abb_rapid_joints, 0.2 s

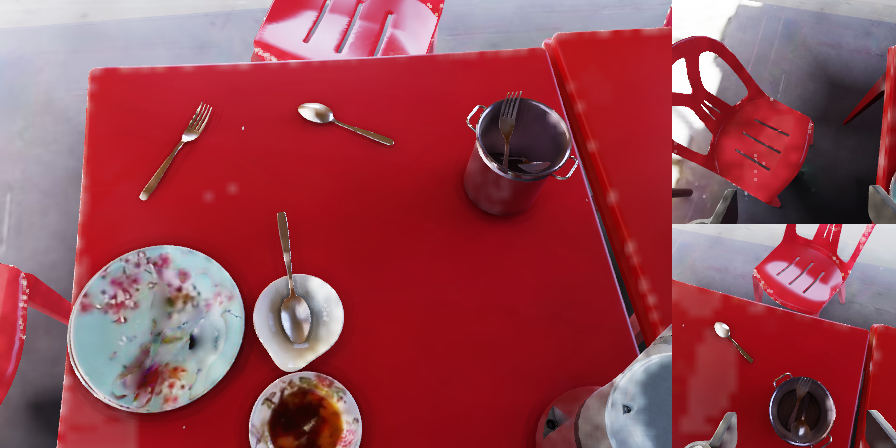R joints -72 -54 -113 -77 82 15, 376 -438 424, 47 2 -88, 3 -100 0, 88. L joints -45 -53 -111 -86 70 41, 373 439 430, 47 -1 -88, 0 -100 1, 88. Camera 1 -5 875, 42 -19 -89, -35 -93 4
T_ROB_R: MoveAbsJ [-71.6,-53.8,-112.6,-76.9,82.3,14.8], vmax, fine, tool0;
T_ROB_R: g_MoveTo 87.6;
T_ROB_L: MoveAbsJ [-45.0,-52.9,-110.6,-86.2,70.3,41.0], vmax, fine, tool0;
T_ROB_L: g_MoveTo 87.6;

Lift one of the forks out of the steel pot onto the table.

T_ROB_R: MoveAbsJ [-71.2,-56.0,-112.2,-78.4,81.3,12.0], vmax, fine, tool0;
